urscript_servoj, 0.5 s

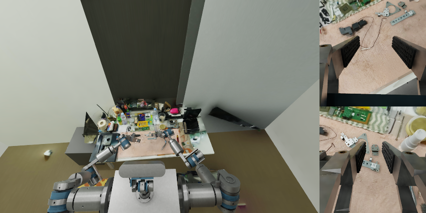R joints 147 -100 -126 -30 21 49 6, 669 -32 75, 54 21 -81, 36 -93 0, 30. L joints -112 -84 144 -93 -7 76 -31, 571 145 131, 43 -20 -88, -42 -91 0, 60. Camera -109 -45 1377, 67 -3 -74, -3 -100 2
servoj([2.5646, -1.7457, -2.1916, -0.5249, 0.3638, 0.8495, 0.1123]) # right
rq_move(174) # right
servoj([-1.9564, -1.4683, 2.5086, -1.6151, -0.1282, 1.3311, -0.5332]) # left
rq_move(91) # left

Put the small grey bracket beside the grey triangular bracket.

servoj([2.4277, -1.5684, -2.1097, -1.0989, 0.4077, 1.3673, 0.1321]) # right
rq_move(170) # right
rq_move(87) # left
